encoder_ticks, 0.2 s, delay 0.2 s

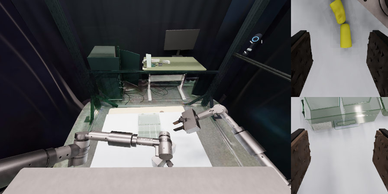R joints 105 -84 -87 -88 68 82 -68, 480 -216 131, 9 66 -74, 99 -13 -1, 45. L joints 34 121 -24 -70 -47 83 43, 262 -111 58, -11 -10 -99, -66 75 0, 38. Torso joints 170. Base. Camera 79 2 773, 75 0 -66, 0 -100 0
3245,1090,1053,1050,2826,2981,1274,45,2439,3423,1774,1255,1511,2990,2538,38,170,0,0,2048

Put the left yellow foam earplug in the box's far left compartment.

3234,1091,1052,1034,2816,2975,1287,44,2437,3429,1785,1268,1530,2992,2514,33,170,0,0,2049
